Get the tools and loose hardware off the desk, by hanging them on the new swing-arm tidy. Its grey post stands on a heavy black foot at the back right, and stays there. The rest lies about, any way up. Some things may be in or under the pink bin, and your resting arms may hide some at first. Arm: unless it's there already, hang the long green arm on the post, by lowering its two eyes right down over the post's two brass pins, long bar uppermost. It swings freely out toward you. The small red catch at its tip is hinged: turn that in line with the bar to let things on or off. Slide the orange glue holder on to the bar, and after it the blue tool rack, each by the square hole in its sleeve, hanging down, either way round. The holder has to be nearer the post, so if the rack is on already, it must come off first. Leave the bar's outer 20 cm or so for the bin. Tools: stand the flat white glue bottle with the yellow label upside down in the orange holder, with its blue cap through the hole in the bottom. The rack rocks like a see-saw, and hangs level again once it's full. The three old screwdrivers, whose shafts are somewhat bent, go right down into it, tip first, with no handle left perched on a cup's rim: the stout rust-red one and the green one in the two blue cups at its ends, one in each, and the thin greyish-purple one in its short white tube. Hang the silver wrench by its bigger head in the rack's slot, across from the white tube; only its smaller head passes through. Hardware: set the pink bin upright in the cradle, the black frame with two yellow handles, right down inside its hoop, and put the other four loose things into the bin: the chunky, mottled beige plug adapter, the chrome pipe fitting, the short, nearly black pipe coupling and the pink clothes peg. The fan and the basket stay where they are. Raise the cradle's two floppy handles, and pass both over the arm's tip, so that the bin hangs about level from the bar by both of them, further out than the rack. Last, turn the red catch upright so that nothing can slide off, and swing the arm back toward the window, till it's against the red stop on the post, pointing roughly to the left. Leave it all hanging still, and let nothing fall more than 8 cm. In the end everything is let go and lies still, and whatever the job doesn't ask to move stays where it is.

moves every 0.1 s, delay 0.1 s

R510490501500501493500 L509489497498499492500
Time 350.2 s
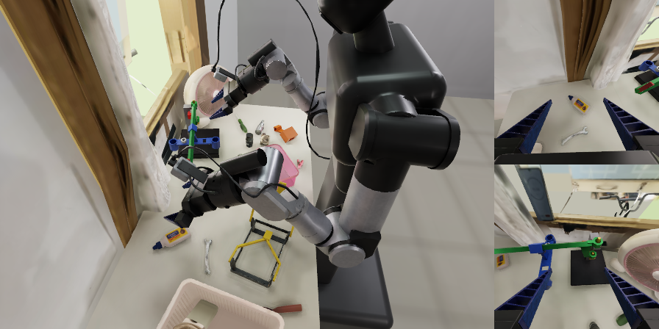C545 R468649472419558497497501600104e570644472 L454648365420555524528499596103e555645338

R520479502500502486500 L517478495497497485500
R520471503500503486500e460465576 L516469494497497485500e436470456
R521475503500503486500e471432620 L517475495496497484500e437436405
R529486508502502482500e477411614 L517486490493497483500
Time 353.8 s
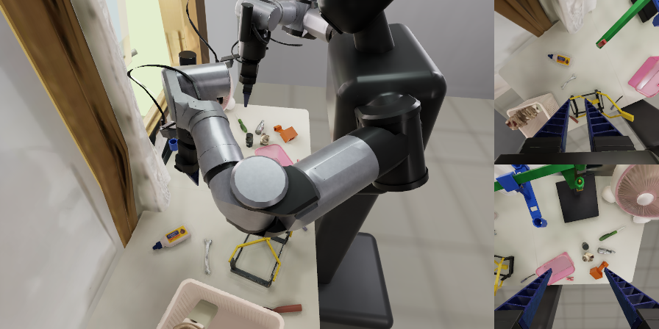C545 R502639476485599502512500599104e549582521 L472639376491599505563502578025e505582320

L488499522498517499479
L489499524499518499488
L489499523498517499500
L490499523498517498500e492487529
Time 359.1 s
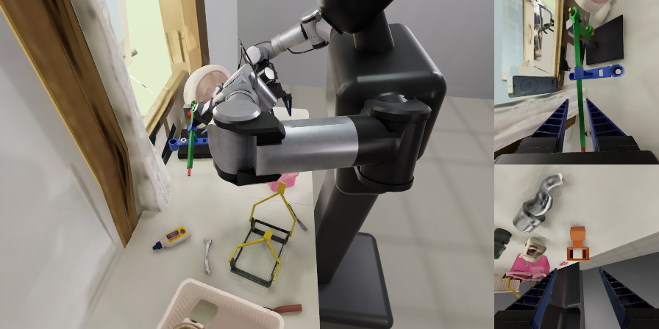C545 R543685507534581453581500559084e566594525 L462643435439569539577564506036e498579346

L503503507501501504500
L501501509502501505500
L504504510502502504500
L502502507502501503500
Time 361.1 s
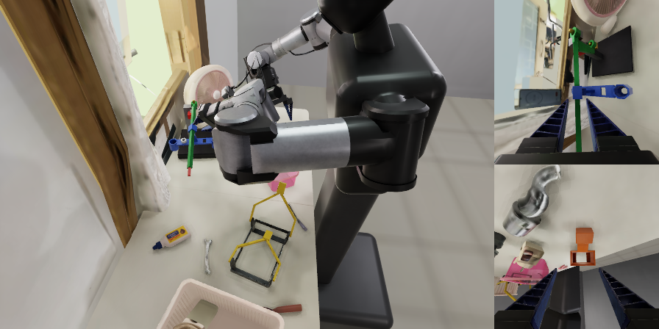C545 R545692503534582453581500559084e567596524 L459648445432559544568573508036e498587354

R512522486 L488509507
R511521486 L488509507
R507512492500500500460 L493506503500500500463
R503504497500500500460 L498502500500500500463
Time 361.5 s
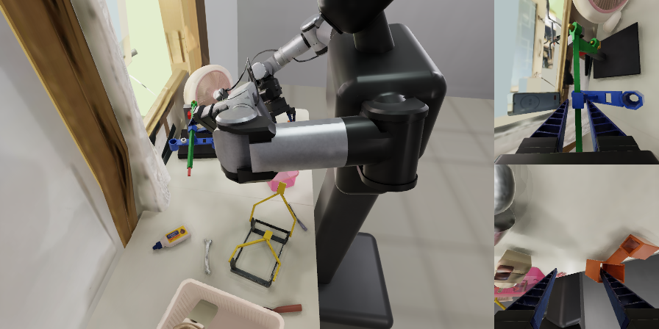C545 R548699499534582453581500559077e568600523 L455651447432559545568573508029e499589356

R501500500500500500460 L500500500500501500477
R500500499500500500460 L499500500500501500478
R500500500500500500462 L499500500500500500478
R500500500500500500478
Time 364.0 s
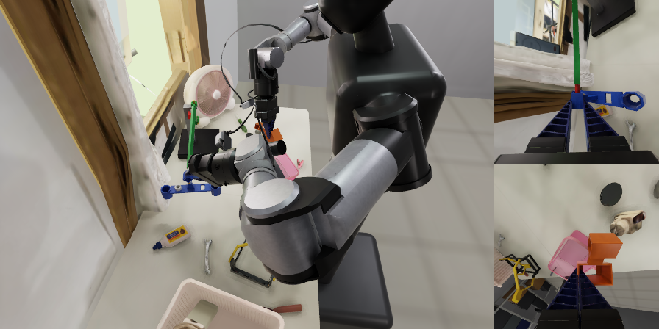C545 R523673460502594466553528580004e565588526 L459652391433559545568573508022e516581303

R483492469502494507497 L494500468
R484492469502494507497 L487500469
R484493469503494507497 L482500468
R484493469503494507497e474521481 L481501467
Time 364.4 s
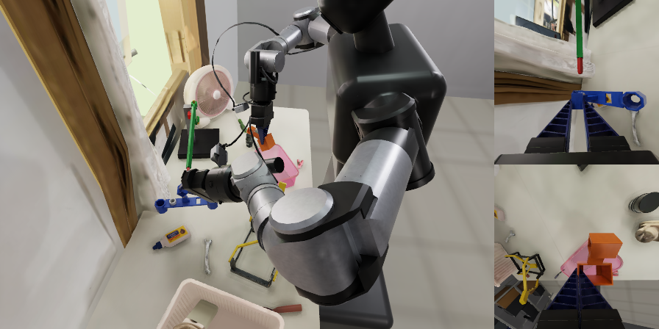C545 R516670447494595470544529585004e555594521 L456652378433559545569572508022e524576295

R484493469503494507497e473521479 L481501468
R483493469503495507497 L481500467
R483494469503494507497 L481500467
R483495471503494507497 L481501467
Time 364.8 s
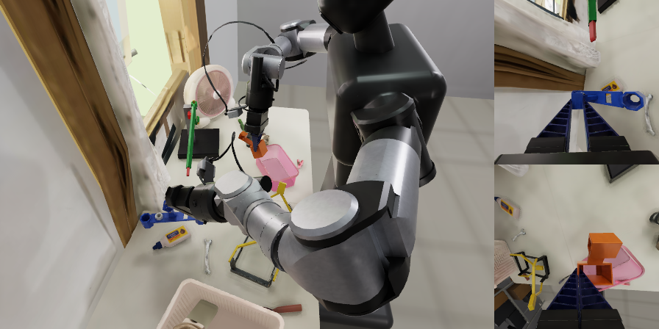C545 R508667433486596474533529590004e542602510 L448653364433559545569572507022e530572292

R482495471504495507497 L481500467
R482496471504495507497 L480499466
R482496470504494507497 L487498480
R482496472505495506497 L495498493
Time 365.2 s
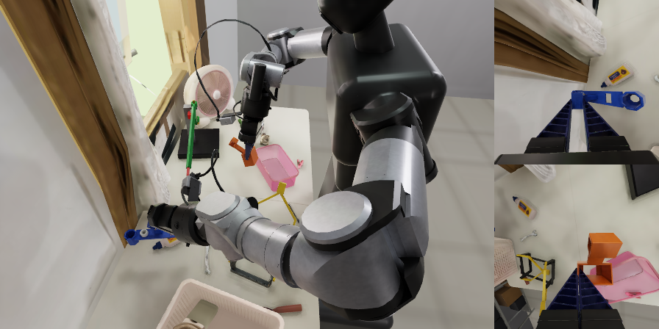C545 R500666421478595478523527594004e530604498 L441654352433559544569572508022e532571290

R481497471505495507497 L500498501
R481497472505495507497 L500498501
R482498472506494507497 L500498501
R480498472506494507497 L499498501
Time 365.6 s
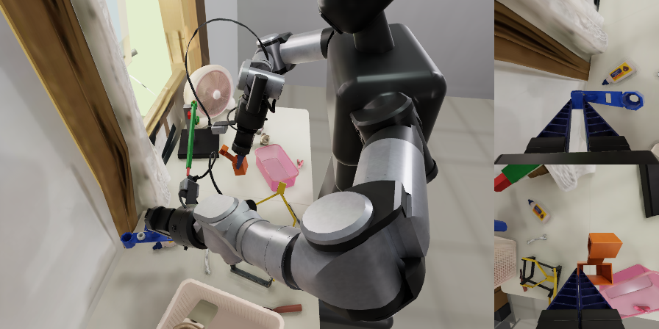C545 R493664411471594483514522596004e522604486 L441654352433559544569572508022e532571290

R480499472507494507497 L499498501
R479499474507494508497
R479500474508493509497
R478501474509493509497
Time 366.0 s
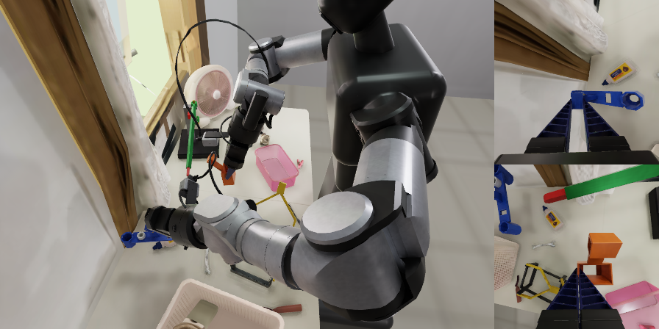C545 R483664397460591489501513599004e516601469 L441654352433559545569572508022e532571290

R487500485505496505497
R488501489505497504497
R485502487507496506497e496486476
R486502485506495506497e496485475
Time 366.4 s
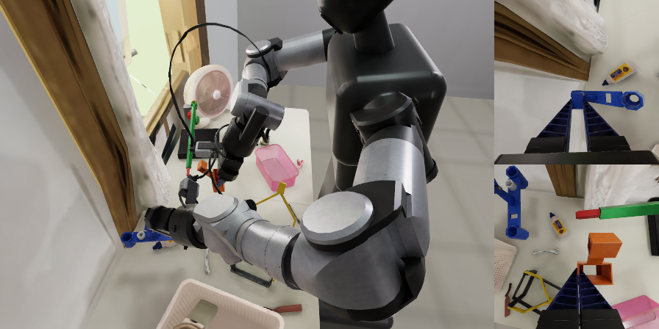C545 R478664390454588494494504600004e514598459 L441654352433559545569572508022e532571290

R490501493504497504497
R491502496
R490503496
R490503497
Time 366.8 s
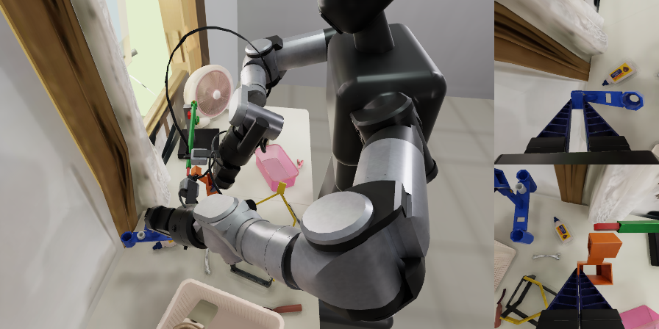C545 R473665388451587496491500600004e514595454 L441654352433559545569572508022e532571290

R493503497
R494502497
R494502498501500501497e499492494
R494502498e498491494
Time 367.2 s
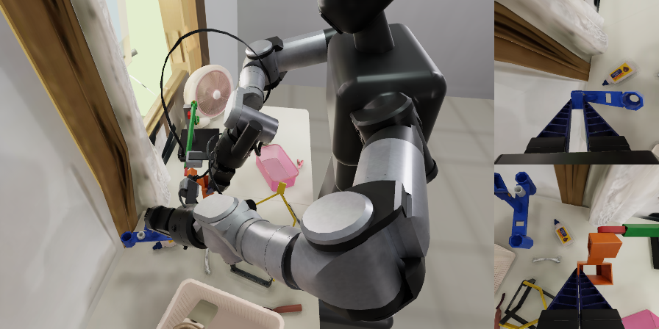C545 R471666387451587496491500600004e514595452 L441653352433559545569572508022e532571290

R494502498
R496502498
R498501499
hold
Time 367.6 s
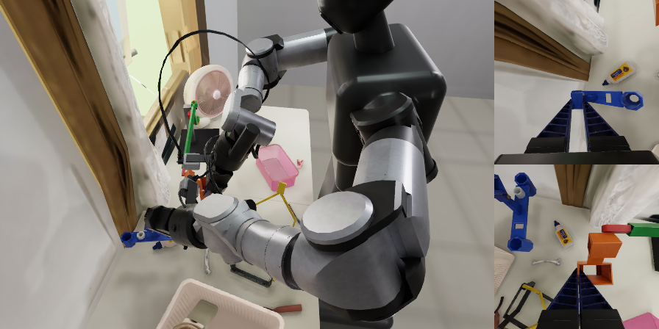C545 R470667386451587496491499600004e514593450 L441653352433559545569572508022e532571290

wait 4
R498500493500501501497
R498500487500502501497
R499500485500503501497
R499500491
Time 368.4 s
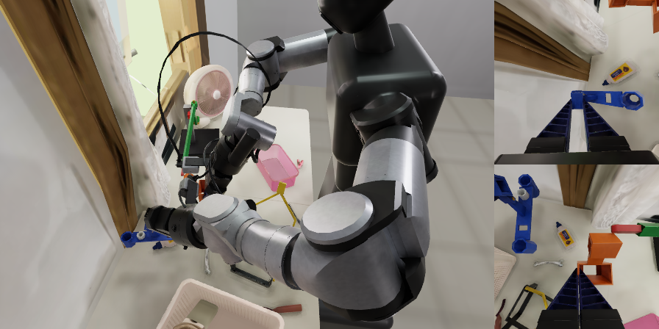C545 R469667383449586497493499600004e514593447 L441653352433559545569572508022e532571290

R497500496
R494500498
R495500497e499492494
R496500497e499491494
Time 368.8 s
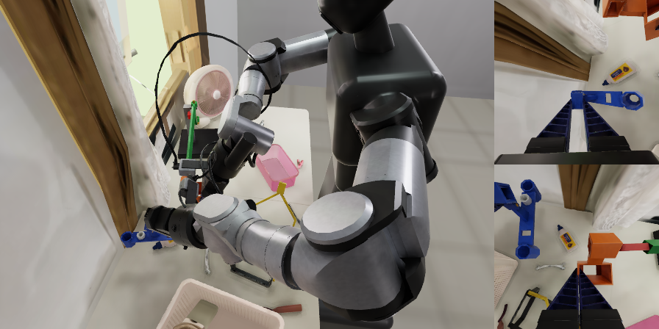C545 R467667380449586498494499600004e515593443 L441653352433559545569572508022e532571290

R494499499
R496501499
R497501498
hold
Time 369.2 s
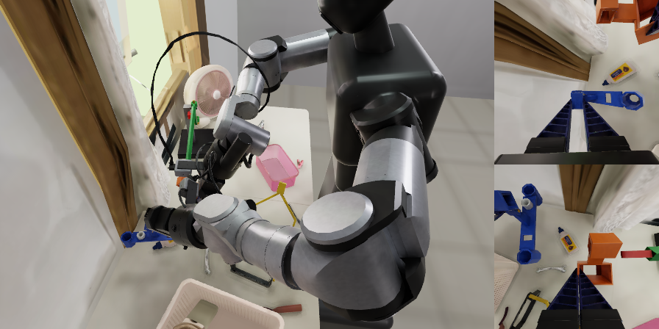C545 R464667380449586498494499600004e515591442 L441653352433559545569572508022e532571290

hold
R503500499
R503500499
R502500499
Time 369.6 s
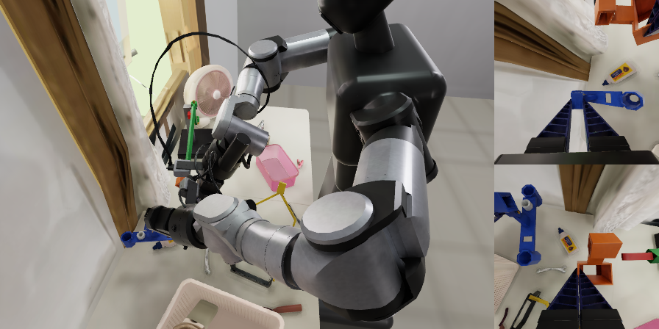C545 R464667380449586498494499600004e514591442 L441653352433559545569572508022e532571290

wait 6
R507499502500498499497
R514497505500496499497
R508498512
R502500517
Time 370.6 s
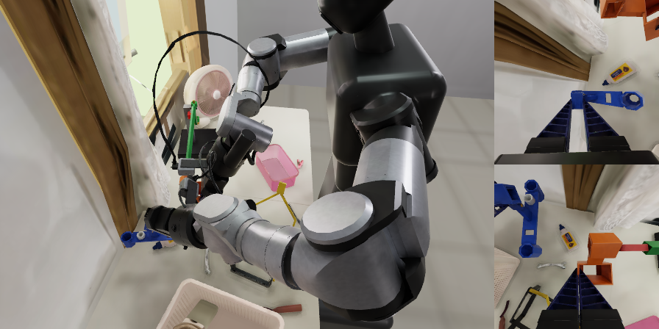C545 R468666381450587496491499600004e514590445 L441653352433559545569572508022e532571290

R498501520
R498501518
R498501518
R499501518
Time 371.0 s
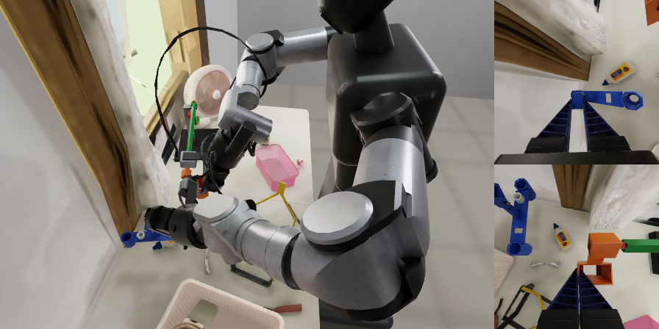C545 R467666389450587496491499600004e512590453 L441653352433559545569572508022e532571290

R498501523
R498501529
R497501534
R499501533
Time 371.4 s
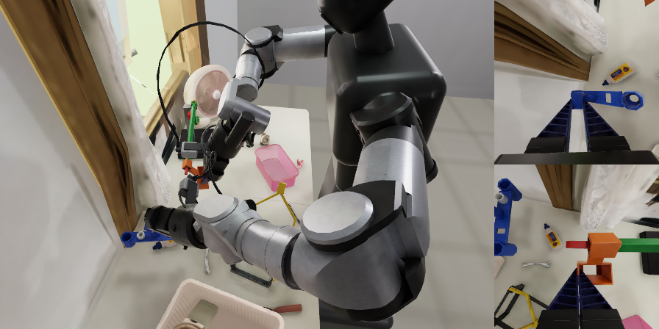C545 R466666398450587496491499600004e512590462 L441653352433559545569572508022e532571290

R499501534
R499500534500499500497
R498500534
R498501534
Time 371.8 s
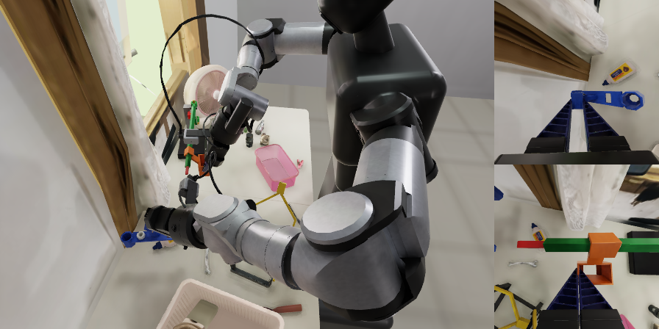C545 R466665412450587496491499600004e514588475 L441653352433559545569572508022e532571290

R499501534 L507499512
R498501535500499500497 L513499523
R498501534e514503530 L517500531
R498501534e515504529 L517500531500501498490
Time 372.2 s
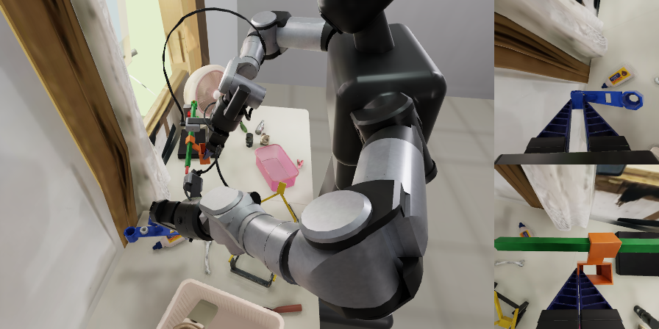C545 R465666426450586495490499599004e518587488 L444653357432559544568573508022e531571291

R498500533 L517499530
R497499534 L517498530
R497500534 L518500530
R497500534 L518500531
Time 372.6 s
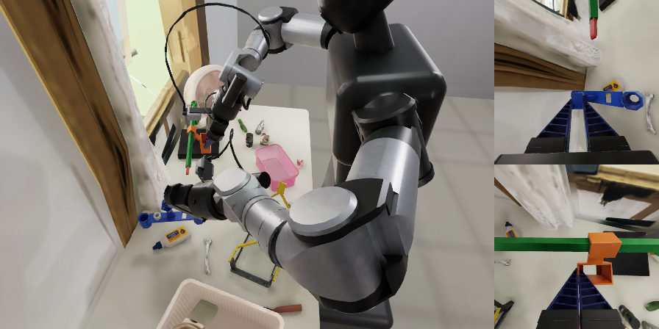C545 R464666440450587495489499599004e524586499 L450652368433560544569572507022e528572293

R497500531 L516499529501501498490
R497499527 L514498524
R497499521e512502513 L511498519
R498499512e508504507 L507500512
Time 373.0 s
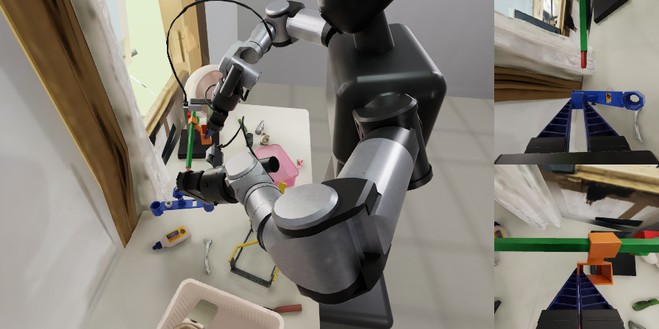C545 R463666452450587495489499599004e530584506 L456652379434560544570571507022e523575296

R498500511 L506500510
R498500513 L506500509
R498499513 L507500512
R498499510 L505500509
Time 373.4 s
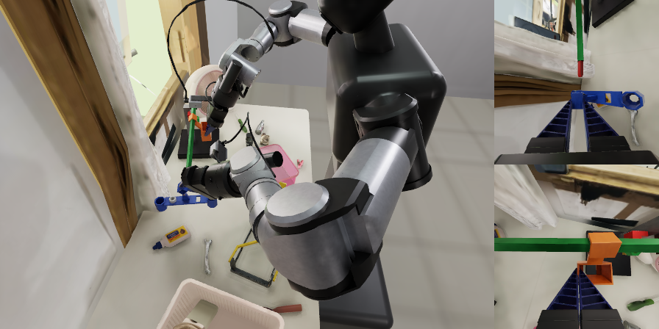C545 R463666456450587495489499599004e533585509 L458651382434560544570571507022e521576298

R498499509 L505500508
R497499509 L505500507
R497500508 L505500507
R498500508 L504500507
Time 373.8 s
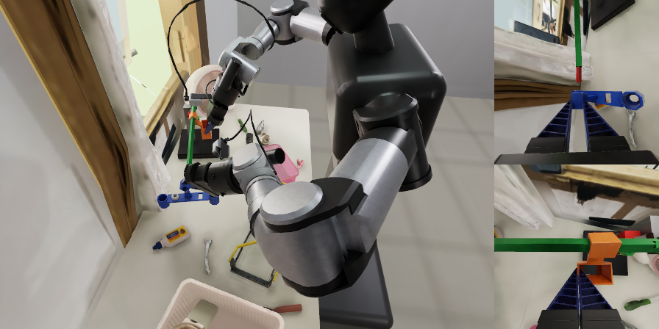C545 R463666459450587495489500599004e534584510 L459651384434560544570571507022e520577299

R498499508 L504500506
R498499505 L503500504
R498499503 L502500503
R499499502 L502500502
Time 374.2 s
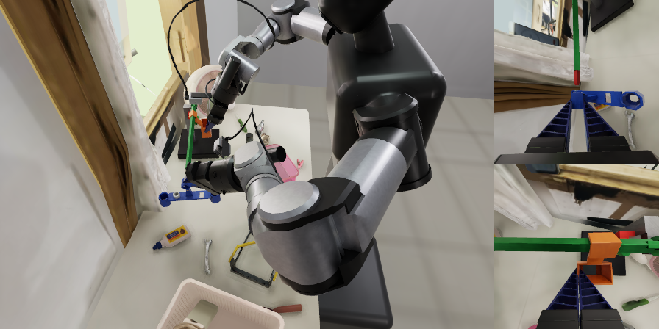C545 R463666461450587495490499599004e535584511 L459651385434560545570571507022e520577299

R499500502 L502500502
R499500502 L502500502
R499499502 L502500501
R499499502 L502500501
R499499502 L502501501
L501501501
hold
L502501501
L502501501
hold
L500501505500500501490
L499502509501500503490
L499502515
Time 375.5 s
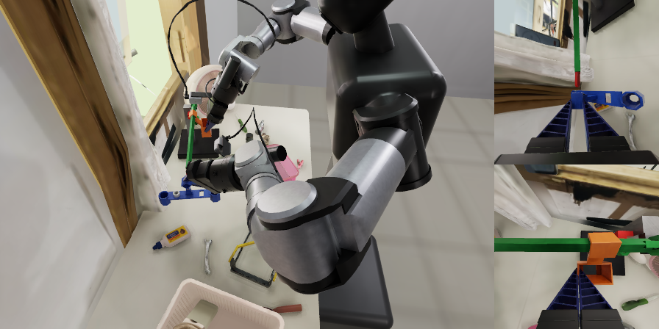C545 R463666461450587495490499599004e535584511 L459651387433559545569572507022e518578300

L499502516
L498499519
L498499519
L499499517
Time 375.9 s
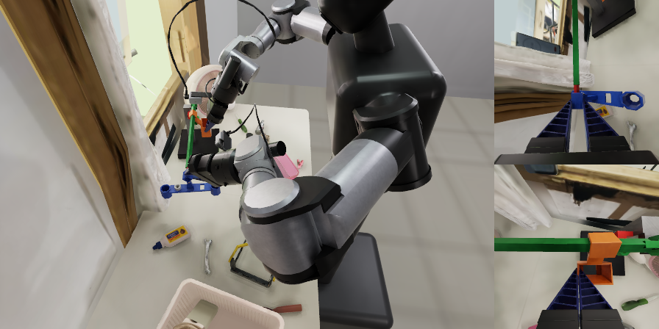C545 R462666461450587495490499599004e535584511 L459652395432558545568573508022e514582306

L499499516
R499500500500500500514 L500500518
R499500499500500500506 L501500520500499500490
R500501500500500500510 L501499522
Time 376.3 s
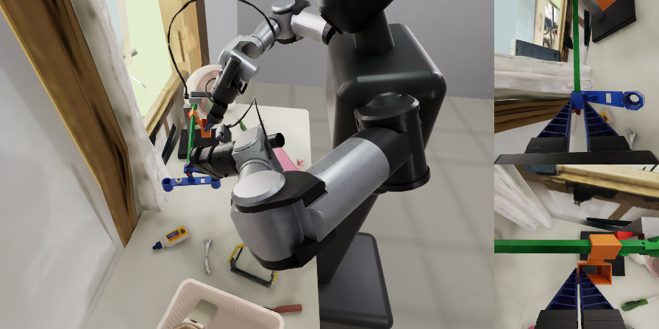C545 R462665461450586495490499599012e535583511 L459652402432558545568573508022e509585312

R502502500500500500505 L500499522500499500490
R508491500500500499505 L500499523
R515479501 L500499524500499500490e491514523
R515480507500501499500 L499499527e491515526
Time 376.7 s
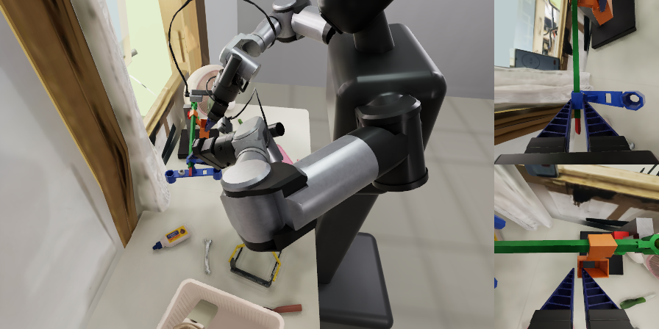C545 R464662461450586496490499599016e536582512 L459651410432559544568573509022e505588320

R515489513500502499500 L498500529
R516500522500504497500 L497499531
R516506527500505496500 L496499532
R515508529500506496505 L495499533
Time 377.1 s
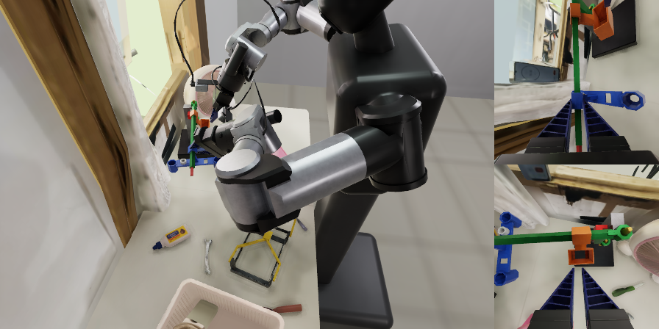C545 R469658470451587498495499600017e543577517 L459651424432559544568573509022e502592333

R515509528499506496505 L494499534
R516509528499505496505 L495498534
R516509530500506497500 L495499534e500510534
R510507517500504498500e511503506 L496499520e501509520
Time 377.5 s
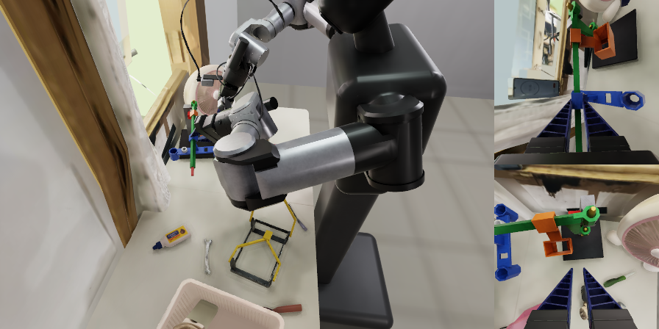C545 R474660482454589502503500600023e549575521 L457651439432558544568573509022e500595346

R510507514500503497500e509504504 L497500516
R510506516499503497500 L497500520
R510506520500504497500 L498499523
R506504511500503498500 L498499512
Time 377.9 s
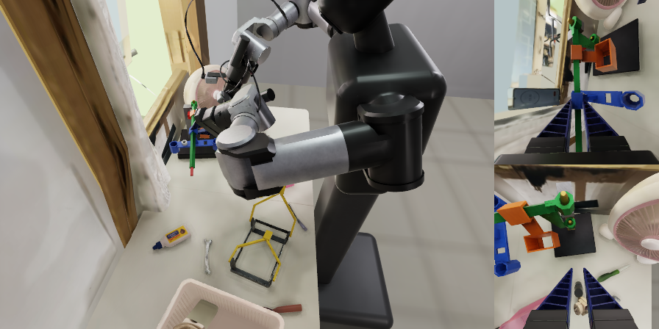C545 R478662489457590503507500600023e554574523 L456651446432559543568573509022e500596353

R506504508 L498499509
R507505509499502498500 L499500511
R507505509499502498500 L500500513
R505505507500502498500 L499500510
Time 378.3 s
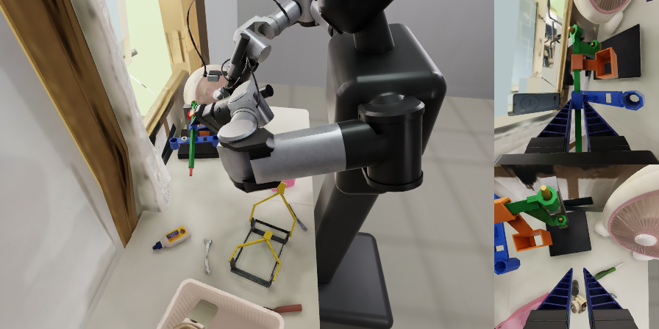C545 R479662492458590504509500600023e556573524 L455651450431558543568573509022e501597358

R506505507 L499499508
R506504506 L500499507
R506504506500502499500 L500500507
R505504505 L500500507
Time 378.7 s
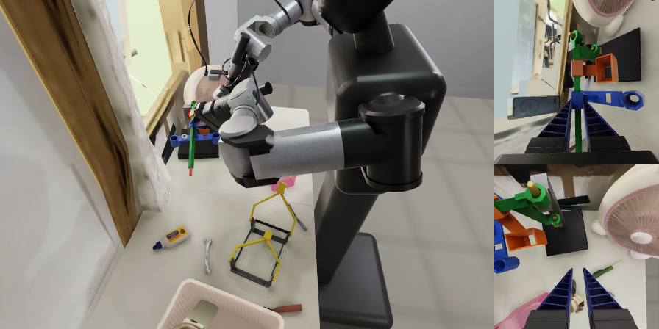C545 R480663495458591505511500599023e557573524 L455651453431558543568573509022e501597361

R505504504499501498500 L500500507
R505504502 L500499505
R503503502 L500500502
R503503500
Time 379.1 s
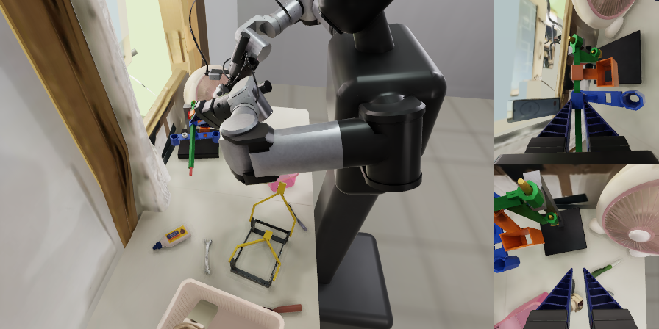C545 R480663496459591505511500599023e557572524 L455651454431559543568573509022e501597362

R503503500
R503503500
R503503500
R503503500
R502502500
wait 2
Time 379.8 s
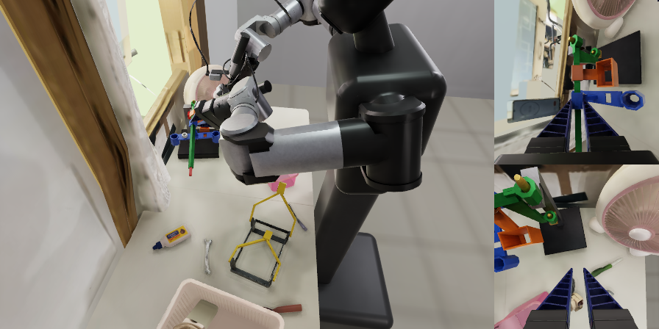C545 R481663496459591505512500599023e557573524 L455651454431559543568573509022e501597362

hold
L500500500500499500514
L500500500500499500514
L500499500500499500512
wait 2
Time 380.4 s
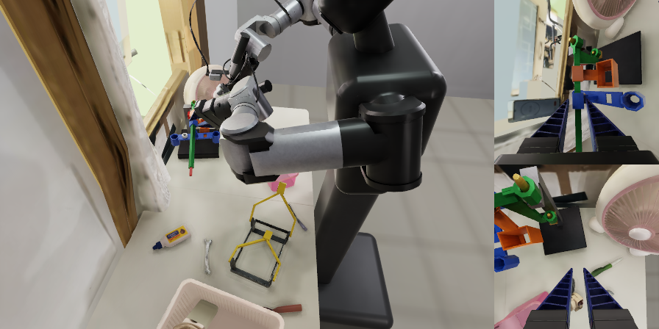C545 R481664496460591505512500599023e557573524 L455650455431558543568573510035e501597362

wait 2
L510493493
L520484487
L524481484499501498500
L522483482499501496500
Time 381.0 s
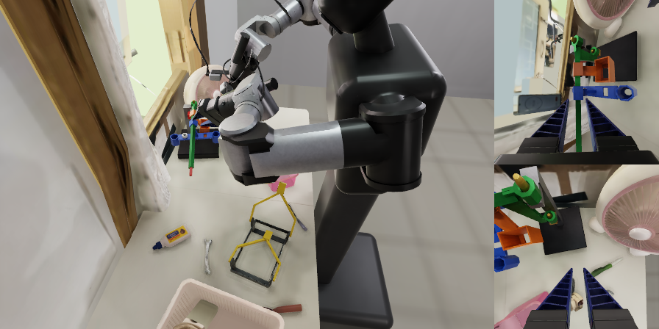C545 R481664496460591505512500599023e557573524 L460647451431559542568572510035e501595360

L515490475497499492500
L510498469495498489500
L505499467496498490500
L505501467496498490500e500499474
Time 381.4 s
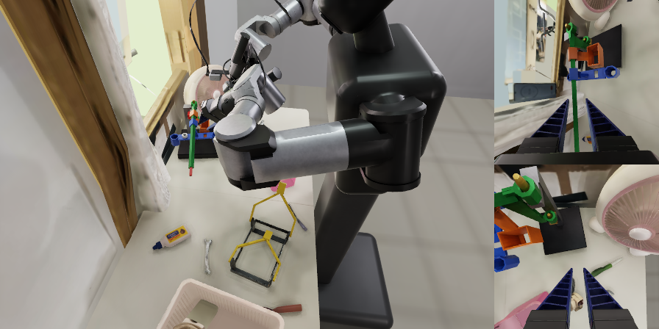C545 R481664496460591505512500599023e557573524 L465644438440571537578562508035e499590351

L505504466496498491500e501502474
L505505466497498491500
L505506465497498492500
L504505466497498492500
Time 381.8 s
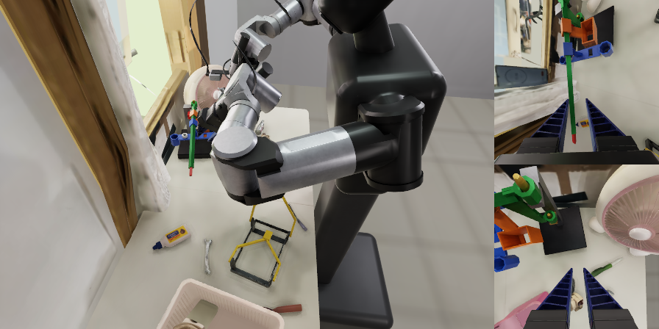C545 R481664496460591505512500599023e557573524 L467645425447579531584553507035e499589341

L505507466496498492500
L504507466497498493500
L505509466497499493500
L505509466496498493500
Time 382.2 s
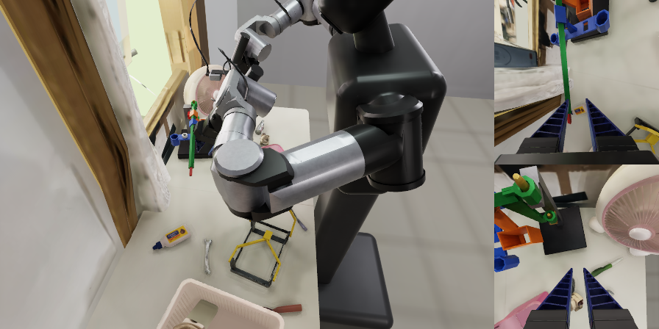C545 R481664496460591505512500599023e557573524 L469648409457587525590543507035e501588330

L505509467496498493500e508504478
L504509466497498493500e510505478
L504511466497498492500
L504511467496498493500
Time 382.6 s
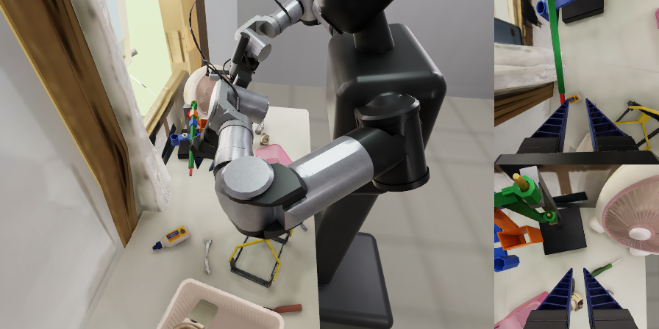C545 R481664496460591505512500599023e557573524 L470652395466592519594533507035e505588321

L503512467496497493500
L503514467496497493500
L502515467497497493500
L503515467496498492500
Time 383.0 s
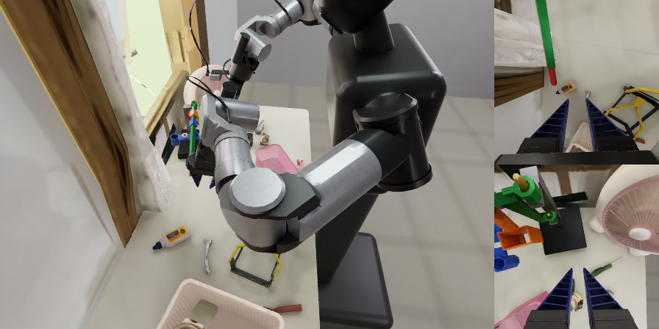C545 R481664496460591505512500599023e557573524 L472657382475596513597524508035e508587314

L502516467496497492500
L502518468496497492500
L503521469495497492500e506509494
L502522470495496492500e504511497
